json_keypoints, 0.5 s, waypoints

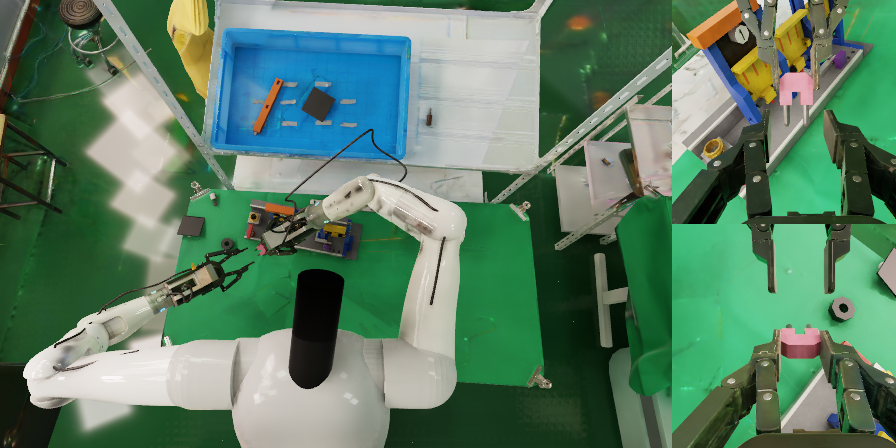R 336 164 167, -18 69 -71, 85 47 24, 30. L 309 215 168, 53 -76 -37, -85 -46 -25, 40. Camera 40 -42 1347, 30 -1 -95, -1 -100 1
{"right": {"points": [357.8, 82.2, 251.5, 315.3, 152.8, 160.8, 357.5, 176.0, 172.7]}, "left": {"points": [246.2, 306.7, 212.5, 283.6, 201.0, 160.1, 334.9, 229.0, 175.0]}}

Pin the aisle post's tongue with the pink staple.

{"right": {"points": [312.1, -127.7, 259.1, 298.8, -31.0, 188.6, 315.2, -24.1, 197.8]}, "left": {"points": [235.9, 297.5, 166.2, 268.1, 194.3, 105.7, 321.7, 221.0, 120.0]}}
